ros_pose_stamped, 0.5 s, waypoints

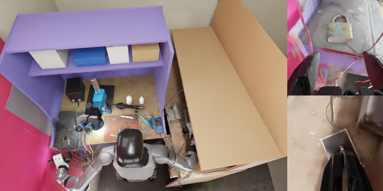R 198 -364 19, 52 21 -83, 35 -93 -1, 3. L 53 449 64, 87 23 -44, 26 -97 1, 57. Camera -181 -48 1204, 50 -1 -87, -1 -100 0
right_pose: {position: {x: 0.1976, y: -0.3635, z: 0.0188}, orientation: {x: -0.941, y: -0.170, z: -0.287, w: 0.059}}
right_gripper: {position: 0.0033}
left_pose: {position: {x: 0.0532, y: 0.4492, z: 0.0639}, orientation: {x: -0.840, y: -0.112, z: -0.526, w: 0.066}}
left_gripper: {position: 0.0569}

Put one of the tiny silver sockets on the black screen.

right_pose: {position: {x: 0.1940, y: -0.3650, z: 0.0160}, orientation: {x: -0.943, y: -0.169, z: -0.281, w: 0.054}}
right_gripper: {position: 0.0011}
left_pose: {position: {x: 0.0534, y: 0.4494, z: 0.0641}, orientation: {x: -0.840, y: -0.111, z: -0.527, w: 0.067}}
left_gripper: {position: 0.0578}
